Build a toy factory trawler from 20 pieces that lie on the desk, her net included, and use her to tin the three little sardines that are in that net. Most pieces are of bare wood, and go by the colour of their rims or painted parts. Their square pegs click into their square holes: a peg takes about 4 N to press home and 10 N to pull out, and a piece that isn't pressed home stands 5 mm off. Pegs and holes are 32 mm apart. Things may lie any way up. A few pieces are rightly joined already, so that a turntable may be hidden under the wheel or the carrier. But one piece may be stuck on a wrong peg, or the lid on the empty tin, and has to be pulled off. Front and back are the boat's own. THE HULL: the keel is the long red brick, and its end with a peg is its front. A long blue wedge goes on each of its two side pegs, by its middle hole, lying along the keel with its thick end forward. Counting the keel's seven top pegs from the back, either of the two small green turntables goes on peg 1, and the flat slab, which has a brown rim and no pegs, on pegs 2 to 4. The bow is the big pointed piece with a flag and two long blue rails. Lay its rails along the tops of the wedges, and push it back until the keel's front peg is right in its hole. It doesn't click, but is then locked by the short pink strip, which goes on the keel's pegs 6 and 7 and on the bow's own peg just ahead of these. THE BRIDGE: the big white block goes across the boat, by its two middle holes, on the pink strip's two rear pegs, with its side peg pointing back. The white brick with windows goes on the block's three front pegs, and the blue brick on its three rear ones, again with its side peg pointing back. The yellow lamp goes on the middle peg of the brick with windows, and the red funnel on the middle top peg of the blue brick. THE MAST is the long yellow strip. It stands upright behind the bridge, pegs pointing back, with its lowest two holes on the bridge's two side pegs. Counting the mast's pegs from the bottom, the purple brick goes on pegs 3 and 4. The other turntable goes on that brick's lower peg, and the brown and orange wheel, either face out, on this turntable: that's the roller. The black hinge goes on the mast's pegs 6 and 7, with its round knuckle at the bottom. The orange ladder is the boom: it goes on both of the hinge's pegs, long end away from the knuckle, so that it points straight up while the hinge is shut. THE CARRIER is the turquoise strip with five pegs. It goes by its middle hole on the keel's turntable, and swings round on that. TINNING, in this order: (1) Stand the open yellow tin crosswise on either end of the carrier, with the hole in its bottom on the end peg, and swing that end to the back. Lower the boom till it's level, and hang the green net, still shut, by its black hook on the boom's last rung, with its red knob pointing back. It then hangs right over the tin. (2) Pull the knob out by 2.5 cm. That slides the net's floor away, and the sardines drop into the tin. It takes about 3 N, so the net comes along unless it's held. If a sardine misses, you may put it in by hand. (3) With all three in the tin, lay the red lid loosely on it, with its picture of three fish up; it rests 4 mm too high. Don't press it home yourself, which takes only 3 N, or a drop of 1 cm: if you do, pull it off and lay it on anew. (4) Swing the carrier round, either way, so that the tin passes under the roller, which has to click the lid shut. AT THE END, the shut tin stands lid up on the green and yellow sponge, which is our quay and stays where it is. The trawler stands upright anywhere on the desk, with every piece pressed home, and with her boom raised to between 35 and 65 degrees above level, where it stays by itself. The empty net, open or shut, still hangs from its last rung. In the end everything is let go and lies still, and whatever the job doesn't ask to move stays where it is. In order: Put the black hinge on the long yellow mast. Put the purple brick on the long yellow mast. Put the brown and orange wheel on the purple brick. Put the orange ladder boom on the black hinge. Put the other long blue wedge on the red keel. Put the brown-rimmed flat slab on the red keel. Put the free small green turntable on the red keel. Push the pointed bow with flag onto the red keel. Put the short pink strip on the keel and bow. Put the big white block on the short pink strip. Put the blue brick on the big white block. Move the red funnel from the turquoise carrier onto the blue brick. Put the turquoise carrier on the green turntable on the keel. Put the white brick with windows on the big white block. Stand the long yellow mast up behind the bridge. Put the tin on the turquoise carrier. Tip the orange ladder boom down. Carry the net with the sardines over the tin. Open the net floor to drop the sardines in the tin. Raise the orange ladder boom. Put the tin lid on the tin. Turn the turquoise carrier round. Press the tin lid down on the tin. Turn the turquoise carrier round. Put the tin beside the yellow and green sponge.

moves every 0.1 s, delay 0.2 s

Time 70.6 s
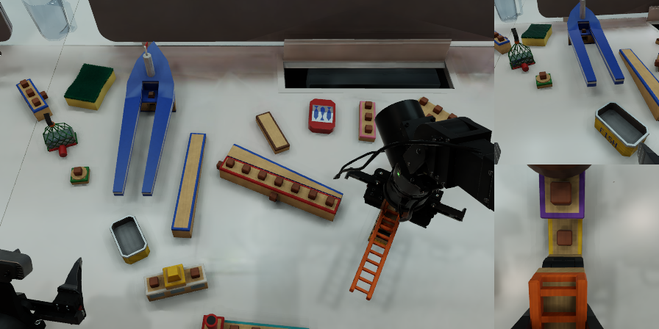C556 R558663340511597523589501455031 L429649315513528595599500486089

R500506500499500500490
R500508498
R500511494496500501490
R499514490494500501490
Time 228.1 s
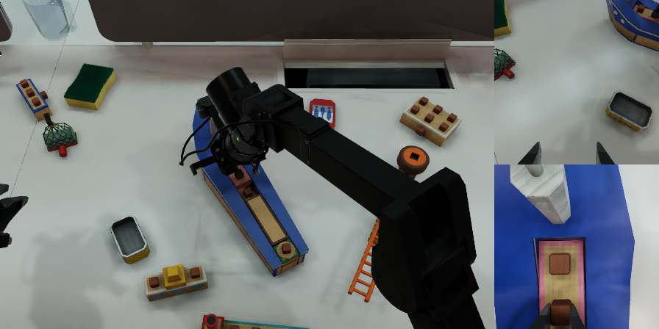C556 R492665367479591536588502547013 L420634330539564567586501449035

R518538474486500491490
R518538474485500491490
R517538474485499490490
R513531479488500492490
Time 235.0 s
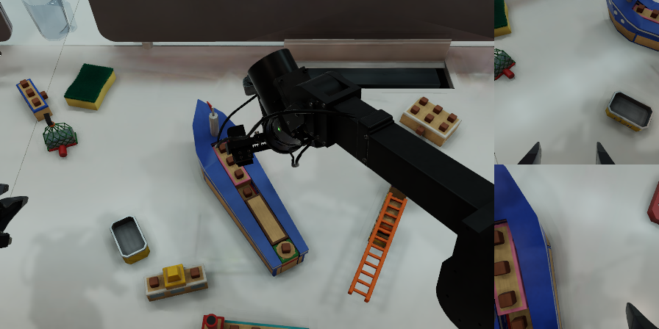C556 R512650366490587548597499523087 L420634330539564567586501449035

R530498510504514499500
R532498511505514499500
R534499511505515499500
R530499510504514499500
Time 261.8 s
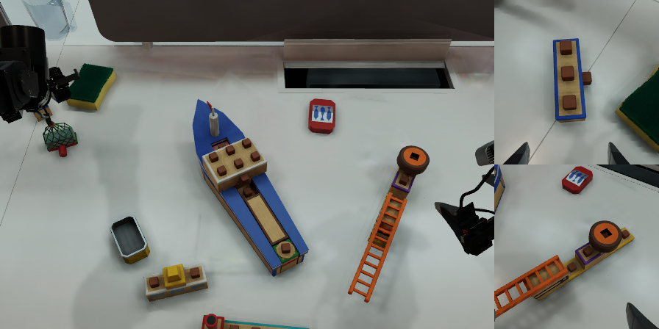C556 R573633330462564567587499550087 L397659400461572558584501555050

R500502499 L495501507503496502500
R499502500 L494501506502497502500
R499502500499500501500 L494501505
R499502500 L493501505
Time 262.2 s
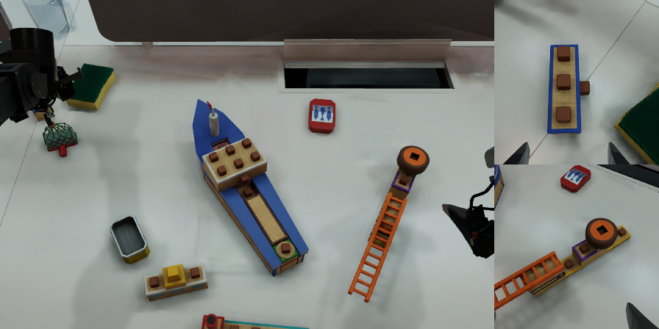C556 R575633329462564567586499550087 L397662402459571558582500558050

R499502500 L493499504
R499502500 L493498500500499502500
R499502500 L495497498
R500502500 L496497498
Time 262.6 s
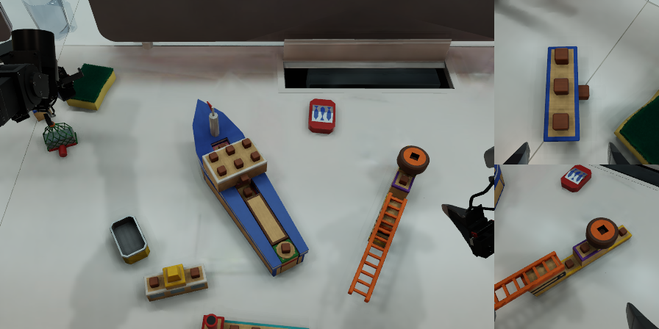C556 R575633329462564567586499550087 L396663403459571558581500558050

R500502500 L497497499
L497495499
L497495499
L497495500
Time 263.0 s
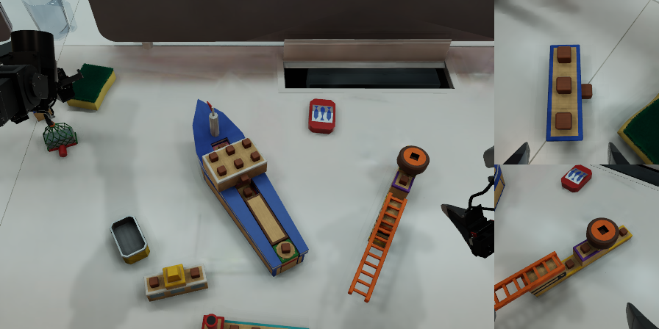C556 R575633329462564567586499550087 L396664403459571557581501558050

L496494500
L497494500
L497494500
L497494500
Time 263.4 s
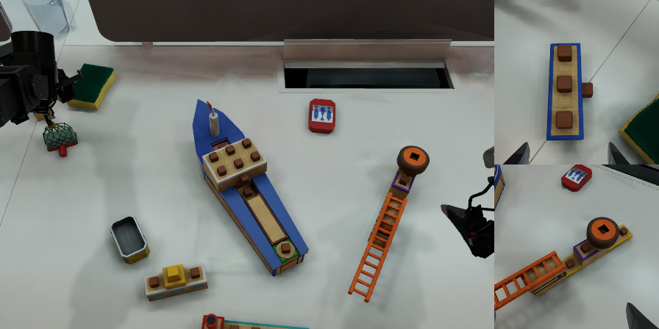C556 R575633329462564567586499550087 L396664403459571557581501558050

L497494500
L497494500
L497494500
L497496500
L498498500
L499498500
hold
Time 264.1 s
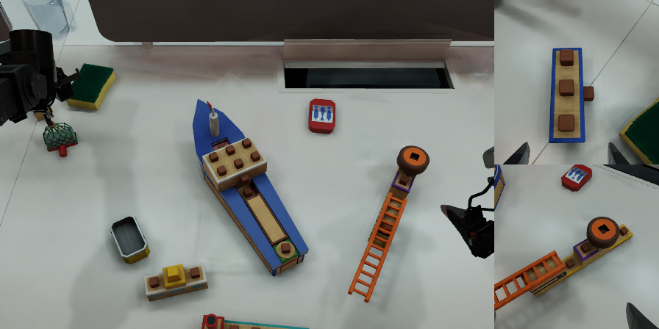C556 R575633329462564566586499550087 L395663403458570557581501558050

hold
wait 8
L497504503
L494507507
L491515511
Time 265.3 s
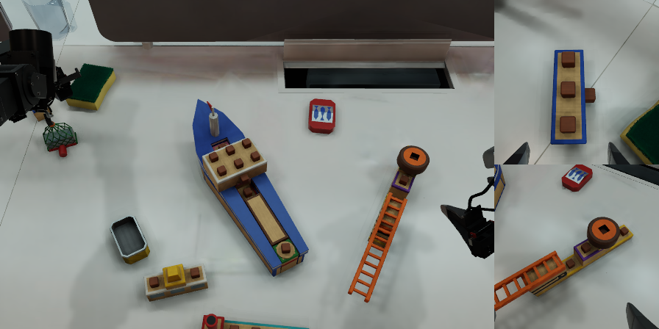C556 R574633329462564566586499550087 L395662403457569558581501559050

L490522510
L492521509
L494516509
L496513508
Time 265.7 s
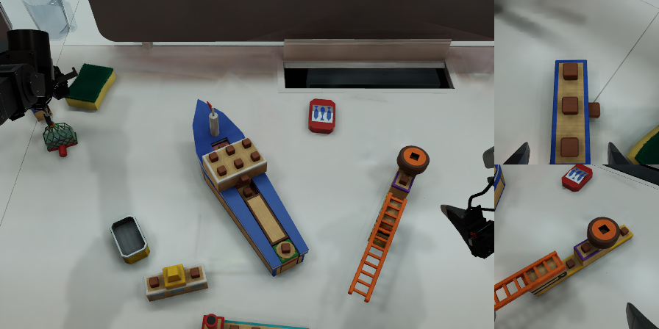C556 R574633329462564566586499550087 L392666406456569557581502559050

L497513507
L497513506499502499500
L498511505
L498511504
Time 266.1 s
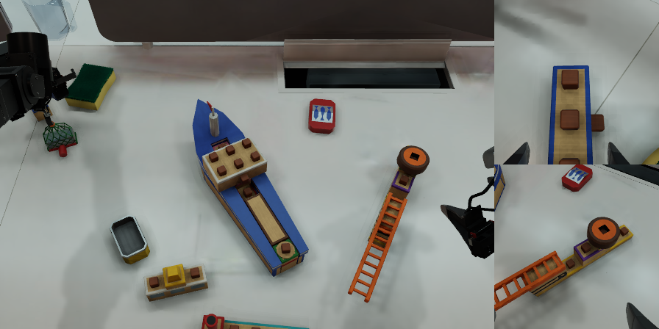C556 R574633329462564566586499550087 L390669409457569557581502559050

L498511504
L499510503
L500507501
L502505500500500499500
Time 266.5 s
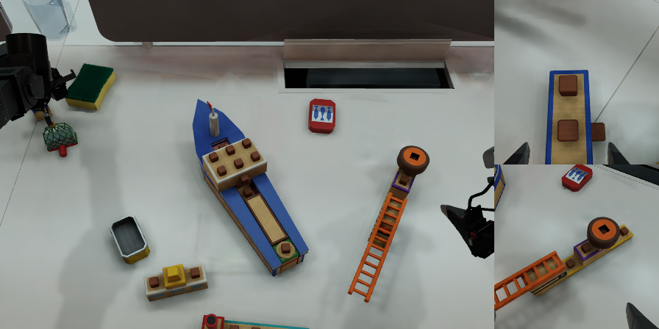C556 R574633329462564566586499550087 L389671411457569558581502558050

L502506500
L502505500
L501505500
L501505500
L501505500
L502505500
L502505500
L501505500
L501505500
L501505500
L501505500
L501505500
L501505500
L501505500
L501505500
L502504500
L501502500
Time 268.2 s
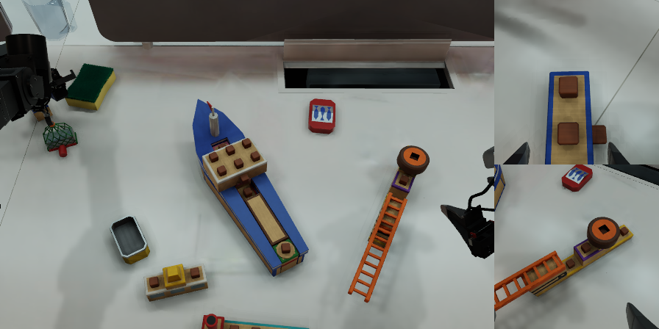C556 R574633329462564566586499550087 L389671411457569558581502558050

hold
hold
L501500500500500500460
L501500500500500500460
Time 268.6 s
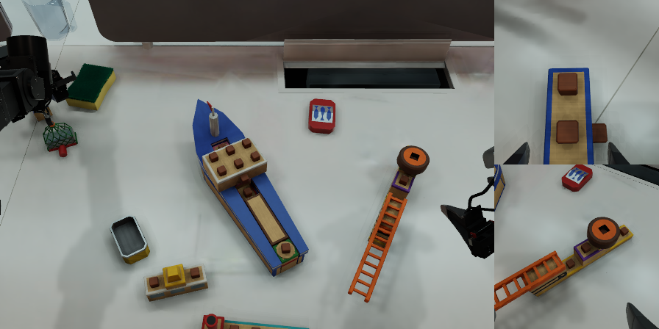C556 R574633329462564566586499550087 L389672411457570558581502558050

L501500500500500500463
L500500500500500500470
L501500500500500500470
L501500500500500500470
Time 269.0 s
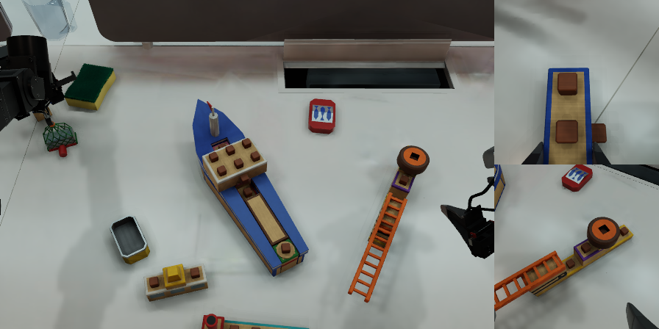C556 R574633329462564566586499550087 L389672411457570558581502558031

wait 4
L500493500
L500485500
L506471500499503500490
L513459501500506499490
L528451501499512499490
L539450500498516500490
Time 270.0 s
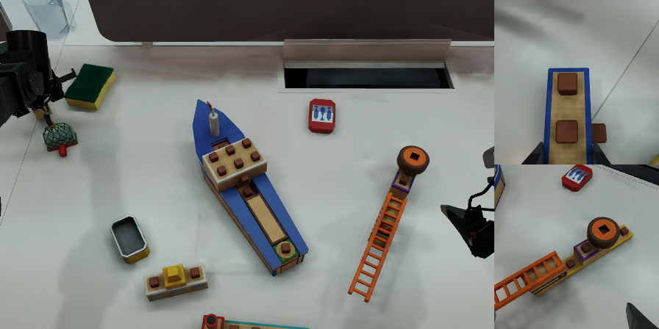C556 R574633329462564566586499550087 L391666411460571557583502556031

L548457497497520500490
L551463494497522500490
L544469493497520500490
L537473493498517500490
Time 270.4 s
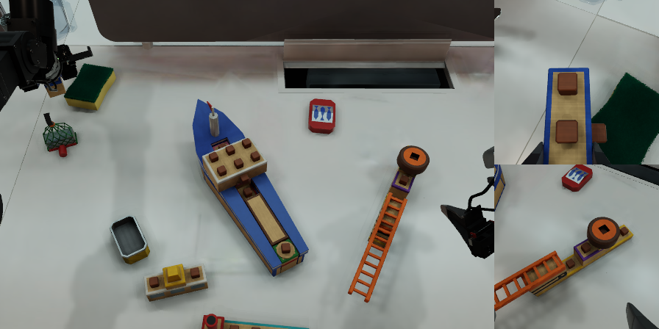C556 R574633329462564566586499550087 L408652410474574563593502536031

L531478493498515500490
L532479491499515500490
L534479490500515500490
L534480490500515500490
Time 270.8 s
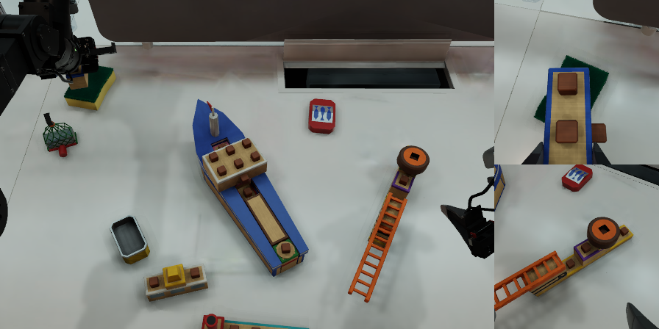C556 R574633329462564566586499550087 L420646408486576564598502519031

L533483489499515500490
L533485487499516500490
L531485487500515500490
L533484486500516500490
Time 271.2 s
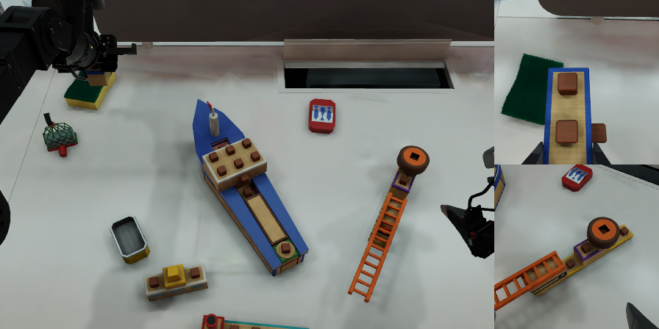C556 R574633329462564566586499550087 L433641405498577564600502501031

L533485485500516500490
L530487485500515500490
L531488483501515499490
L532488481501516499490
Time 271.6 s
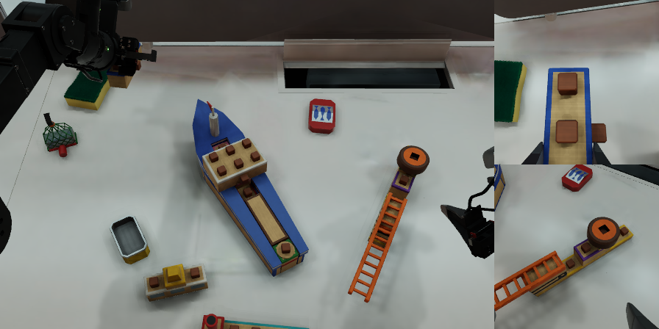C556 R574633329462564566586499550087 L447637399512577562598501480031

L530487484501515499490
L531487483502516499490
L531490479502517499490
L528490481502515499490
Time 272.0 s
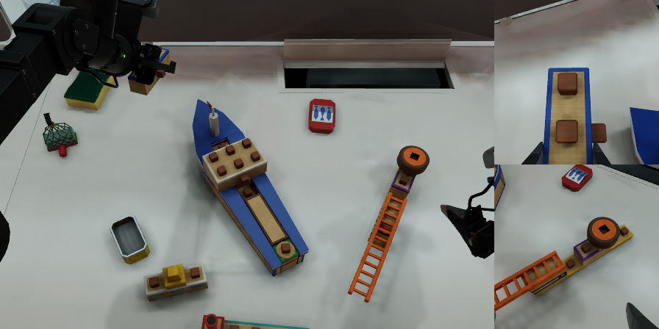C556 R574633329462564566586499550087 L457635393522577559594501465031

L530489481503516498490
L530491479503516498490
L527492480503515498490
L528492479503516497490
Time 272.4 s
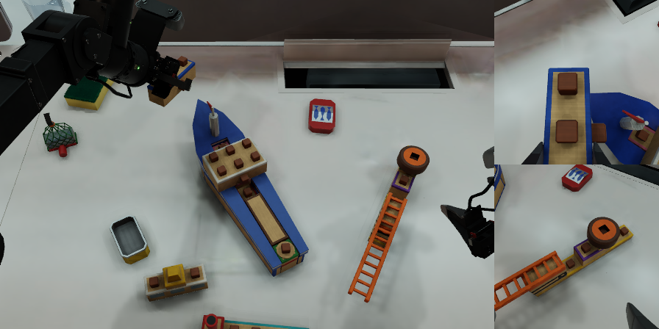C556 R574633329462564566586499550087 L468634386533577554586500448031

L528494477504517497490
L526494479504515498490
L526496478504516497490
L526498475504517497490
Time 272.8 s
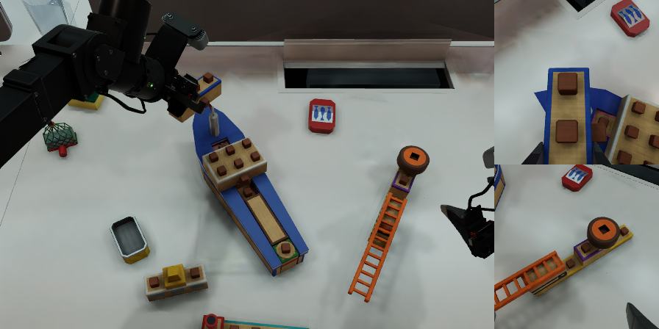C556 R574633329462564566586499550087 L478634377544576548575499433031

L524499477503515497490
L524503477504515496490
L521506477504515496490
L520507478504514496490
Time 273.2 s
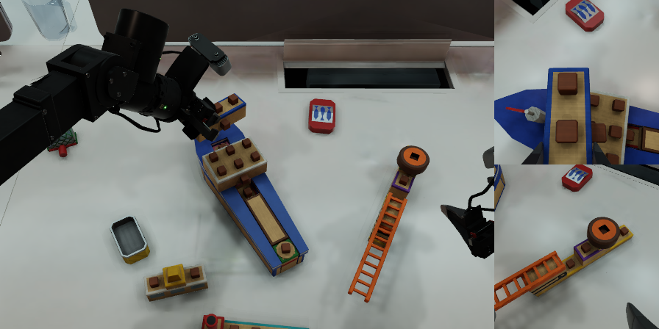C556 R574633329462564566586499550087 L487637367554574540560499420031

L517506484504511496490
L513506490504509496490
L509505494504507497490
L508503495504506497490
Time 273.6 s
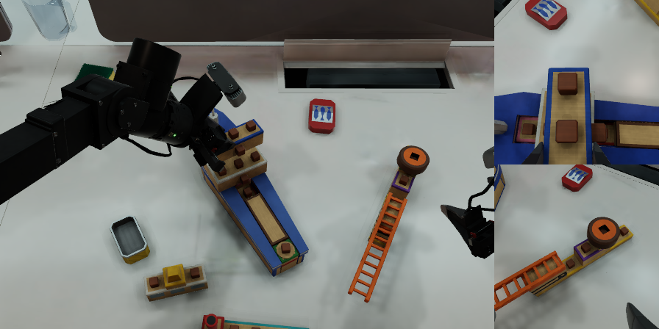C556 R574633329462564566586499550087 L492643360560572534549500413031

L507498496503505497490
L505497498502503497490
L503498499502502497490
L503501499501502498490
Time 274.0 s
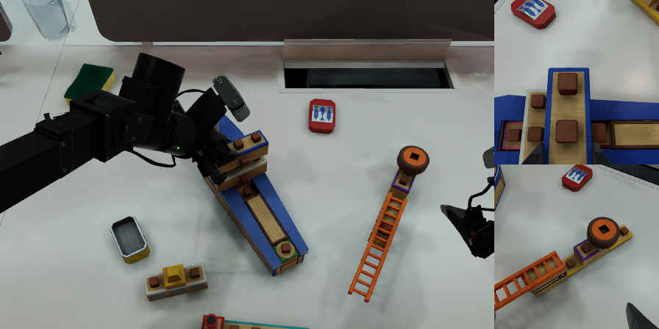C556 R574633329462564566586499550087 L494646358562571533546501411031

L503500500501502498490
L501499501501501498490
L499501501500500499490
hold
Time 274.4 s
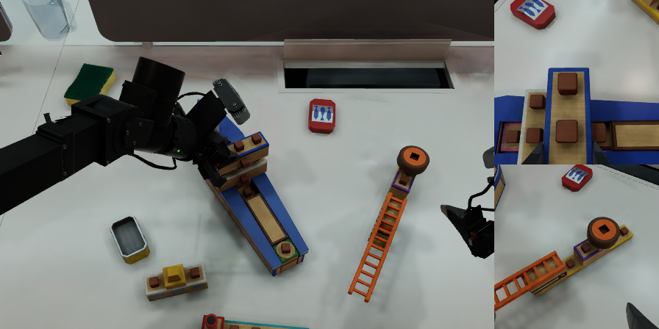C556 R574633329462564566586499550087 L494647358563571533546501411031

L499498502
L500499502
L500498501
L500498501
L500497501
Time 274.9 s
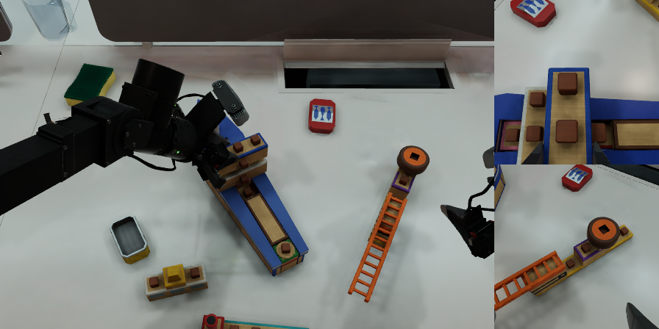C556 R574633329462564566586499550087 L493648358562571533546501411031

L500497501
L500497501
L500497501
L500497501
L500497501
L500497501
L501497501
L502497500
L502498500
L501498500
L502498500
L501498500
L501498500
L501498500
L502498500
L502498500
L501499499
hold
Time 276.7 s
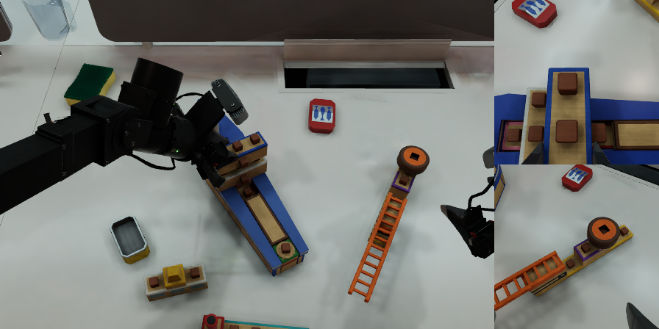C556 R574633329462564566586499550087 L493648359563570534546501411031

hold
L500502499
L499504498499500499490
L498505498
L498504498
L499502499
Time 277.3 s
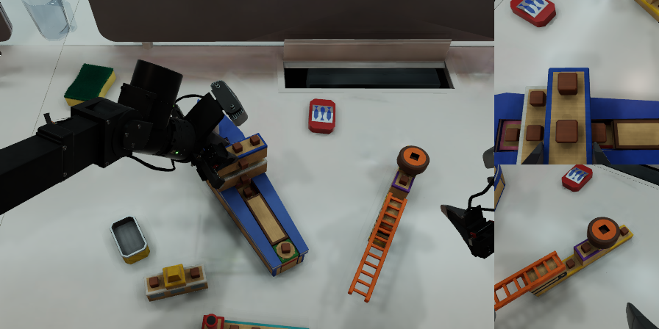C556 R574633329462564566586499550087 L493649358563570533546500411031

L499502499
L499503499
L499504498
L498504498
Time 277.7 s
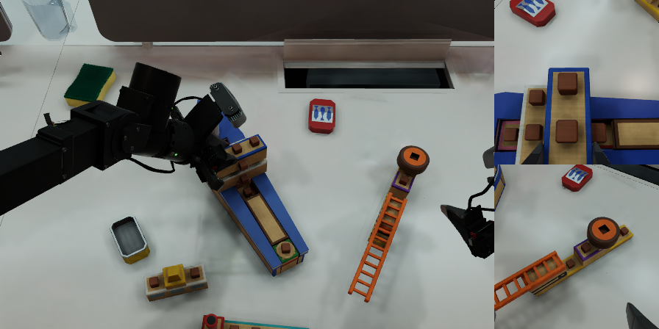C556 R574633329462564566586499550087 L493649359564569533546501411031

L498505498
L498505498
L498506498
L499505499
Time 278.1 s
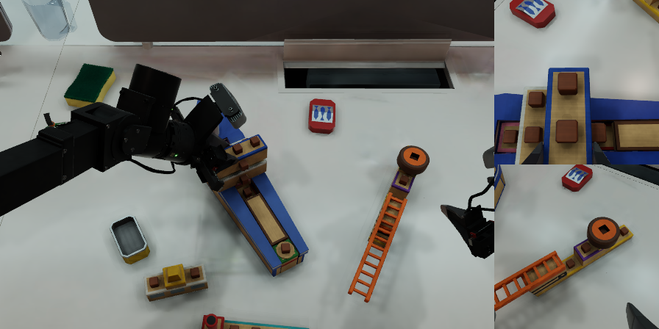C556 R574633329462564566586499550087 L493649359564569534546501411031

L500505499
L498511498497499503490
L497517497496499504490
L493523493493498507490
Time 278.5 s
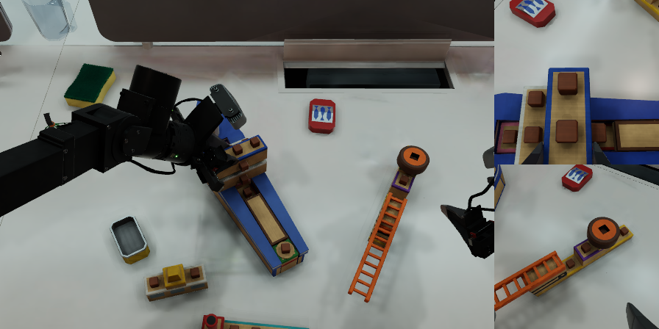C556 R574633329462564566586499550087 L493650359564569534546501411031

L488531489491497509490
L484538485488497512490
L480545481486496514490
L476552476483496517490
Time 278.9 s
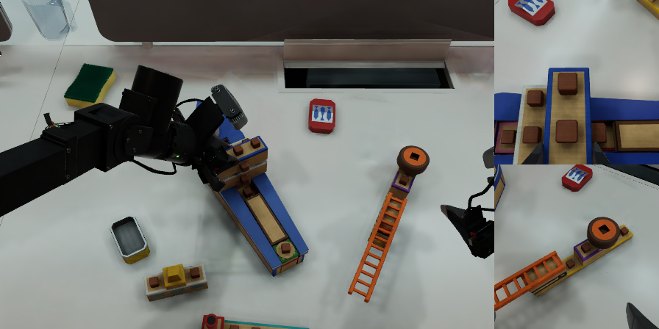C556 R574633329462564566586499550087 L493651359564570533546500411031

L471559472481495519490
L472557472481495519490
L472553473482495518490
L473550474483496517490
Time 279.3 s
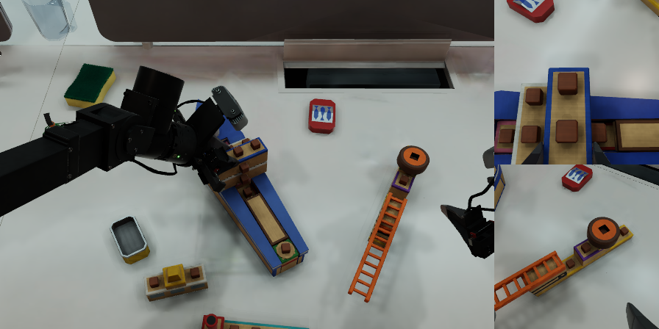C556 R574633329462564566586499550087 L493652359563571532546500411031

L473550474483496517490
L479540480487496514490
L484531485490497510490
L489522490493497507490
L494513494496498504490
L498504498499499502490
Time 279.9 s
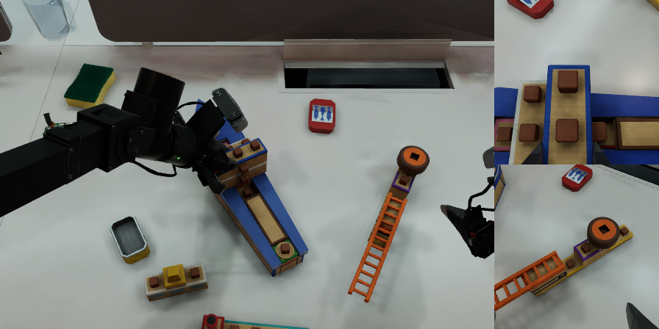C556 R574633329462564566586499550087 L493653359563571532546500411031

L502495502502500499490
L501496502
L501497501
L501497501
L501497501
L501497501
L501497501
L501498501
L501498501
L501498501
L501497501
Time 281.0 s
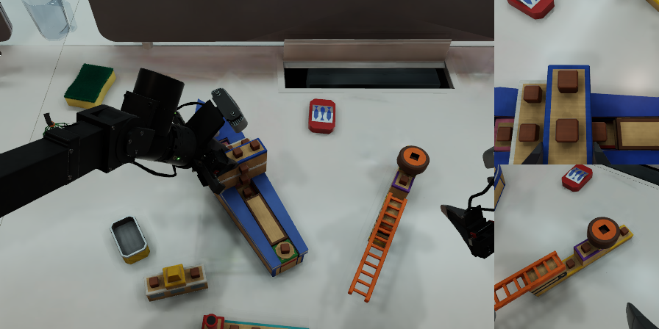C556 R574633329462564566586499550087 L493653359563571533546500411031

L501498501
L501498501
L501498501
L501498501
L501498501
L501498501
L501498501
L501498501
L501498501
L501498501
L501498501
L501498501
L501498501
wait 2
L501498501501500500521
L501499501501500500521
L500499500500500500518
L496507496496500502500
L495510495495500502500
L495511494495500502500
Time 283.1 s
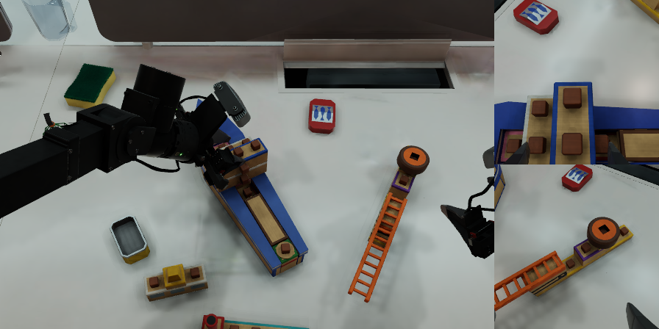C556 R574633329462564566586499550087 L495649360564568536546503411050

L494512494495500503500
L494512494495499503500
L494512494495499503500
L494512494495499503500
L494512494495500503500
L494512494495500503500
L495511495496499502500
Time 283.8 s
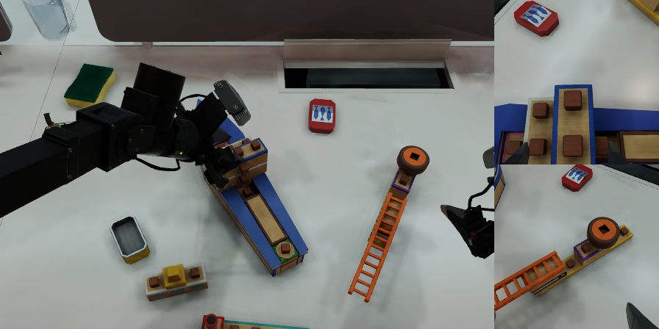C556 R574633329462564566586499550087 L495649360565568535546503411051

L495510496496499502500
L496509497497500502500
L496508497497500502500
L496508497497499502500
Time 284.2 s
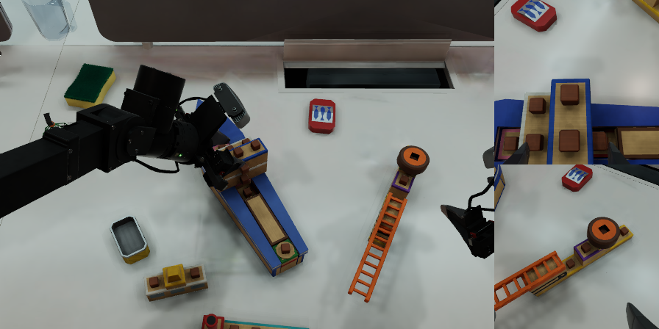C556 R574633329462564566586499550087 L495650360564568535546502411051

L496508497497499502500
L496508497497499502500
L496508497497500502500
L496508497497500502500
L496507498497499502500
L496507498497499501500
L496507498497500501500
L497507498
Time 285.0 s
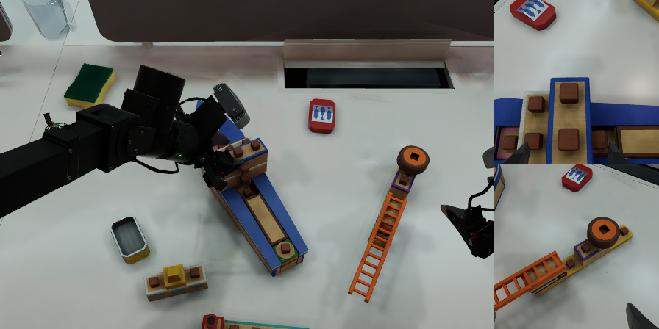C556 R574633329462564566586499550087 L494650359564569534546502411051

L498507497
L498506497
L498506497
L498507497
L498506497
L498506497
L498506497
R495502497500498500500 L495497496499500501500
R490505494500496500500 L491488495500500500500
R481508488500491499464 L483480488501501500500
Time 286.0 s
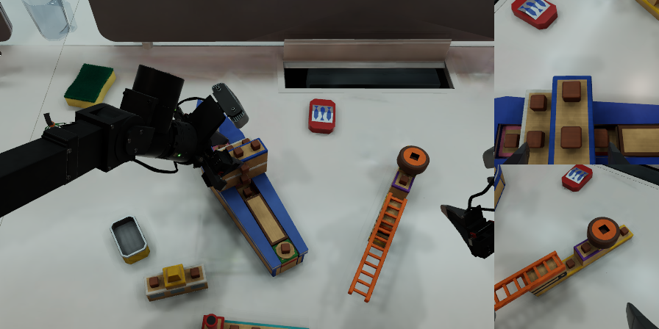C556 R574634329461564566586500551087 L494650359564569534546501411051

R475510484500487499464 L477479481500502500500
R480507487500489500476 L482488483498503500500
R479508486500489500494 L486498476497506501500
R476509484500488499500 L486505467497509501500
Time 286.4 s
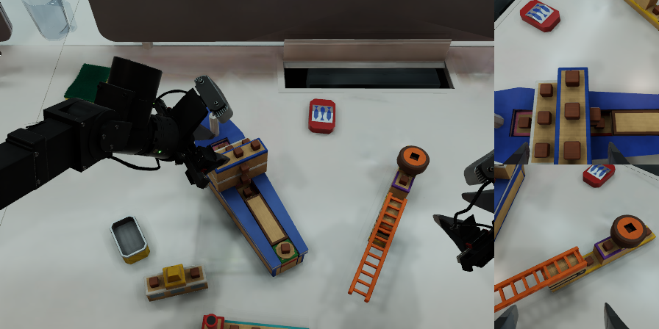C556 R567637325455565561580499560052 L487641356565567536546503411051

R471512481500486499500 L483504460498510501500
R482507488500491499500 L489502474499507500500
R482507488499491500500 L491506474499508501500
R477509485500489499500 L490510468498510501500
